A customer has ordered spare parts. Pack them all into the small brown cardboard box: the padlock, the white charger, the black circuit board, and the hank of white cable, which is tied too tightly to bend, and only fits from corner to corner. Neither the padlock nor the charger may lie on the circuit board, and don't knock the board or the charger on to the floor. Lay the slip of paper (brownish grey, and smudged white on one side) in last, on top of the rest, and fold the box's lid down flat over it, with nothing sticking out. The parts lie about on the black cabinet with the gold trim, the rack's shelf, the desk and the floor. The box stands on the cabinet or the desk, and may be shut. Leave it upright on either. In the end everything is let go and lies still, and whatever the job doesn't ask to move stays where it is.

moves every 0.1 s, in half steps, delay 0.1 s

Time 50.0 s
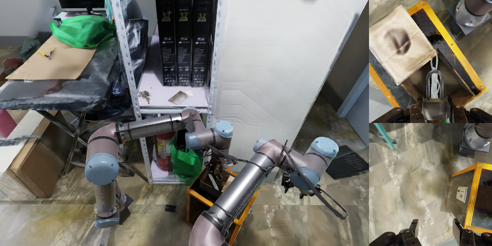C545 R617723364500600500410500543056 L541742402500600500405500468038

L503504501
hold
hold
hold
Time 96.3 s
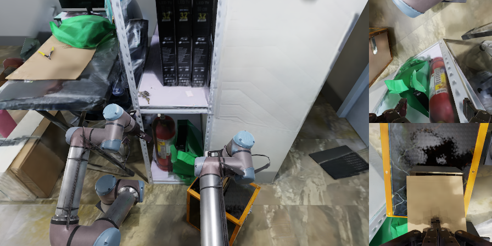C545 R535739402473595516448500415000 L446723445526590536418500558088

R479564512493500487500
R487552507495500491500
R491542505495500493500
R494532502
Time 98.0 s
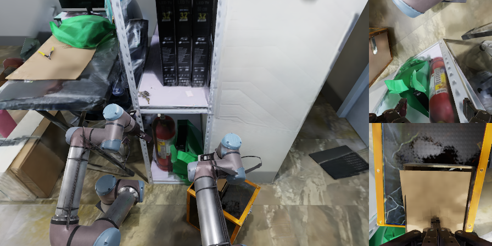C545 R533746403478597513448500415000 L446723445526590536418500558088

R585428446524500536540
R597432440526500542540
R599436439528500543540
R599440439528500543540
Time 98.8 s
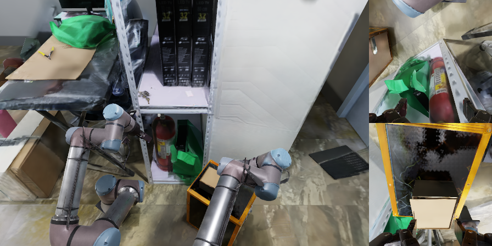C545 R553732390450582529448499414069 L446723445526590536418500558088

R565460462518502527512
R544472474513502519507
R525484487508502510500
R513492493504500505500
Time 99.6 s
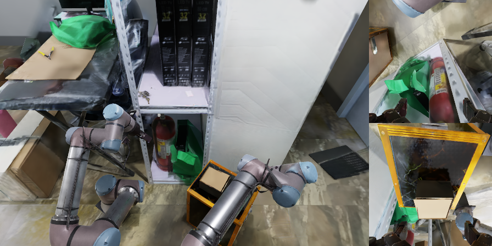C545 R563726385440571537448500415088 L446723445526590536418500558088

hold
hold
hold
hold
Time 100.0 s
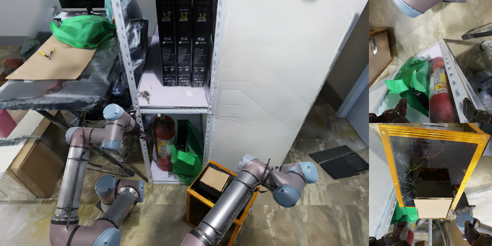C545 R563726385440571537448500415088 L446723445526590536418500558088

hold
hold
hold
hold
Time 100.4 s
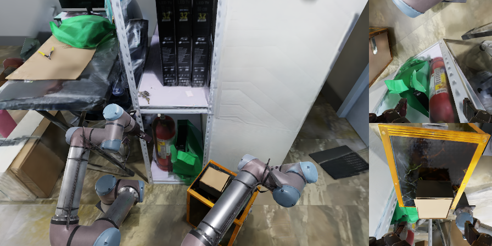C545 R563726385440571537448500415088 L446723445526590536418500558088

hold
hold
hold
hold
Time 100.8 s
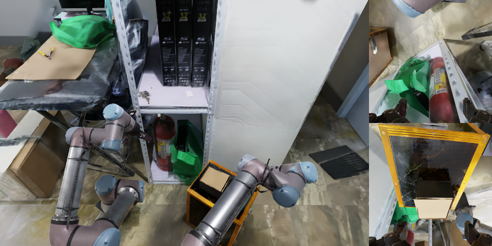C545 R563726385440571537448500415088 L446723445526590536418500558088

done
